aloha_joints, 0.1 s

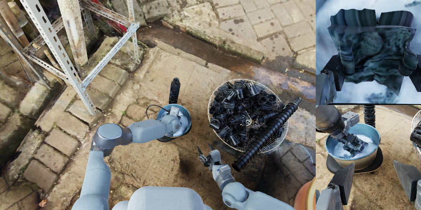R joints -72 14 -20 125 53 9 30, 375 -203 299, 80 31 -51, 37 -93 0, 54. L joints 0 -85 79 -56 -121 21 -41, 562 -58 103, 36 -9 -93, -25 -97 -1, 63. Camera 68 22 1519, 39 1 -92, 4 -100 1
[0.001, -1.489, 1.380, -0.981, -2.105, 0.363, -0.715, 0.62, -1.260, 0.246, -0.356, 2.174, 0.924, 0.162, 0.516, 0.53]

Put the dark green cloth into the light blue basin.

[0.007, -1.487, 1.380, -0.980, -2.107, 0.365, -0.712, 0.91, -1.260, 0.246, -0.356, 2.174, 0.924, 0.162, 0.516, 0.54]
